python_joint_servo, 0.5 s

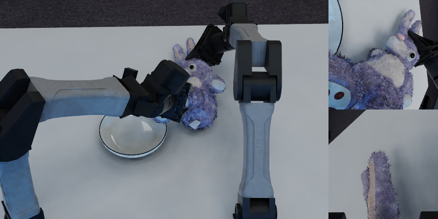R joints -1 139 114 -27 -37 30, 558 -139 52, 50 59 -64, -9 -70 -71, 22. L joints -55 97 68 -16 -29 -110, 308 -118 143, 75 -24 -62, 56 -27 78, 45. Camera -416 -58 913, 67 0 -74, 0 -100 0
right.servo_j([-0.019, 2.424, 1.988, -0.478, -0.637, 0.519])
right.gripper.move(0.022)
left.servo_j([-0.966, 1.686, 1.189, -0.285, -0.500, -1.924])
left.gripper.move(0.045)

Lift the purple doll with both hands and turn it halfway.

right.servo_j([-0.021, 2.394, 2.105, -0.596, -0.622, 0.508])
right.gripper.move(0.000)
left.servo_j([-0.960, 1.655, 1.300, -0.438, -0.477, -1.912])
left.gripper.move(0.000)
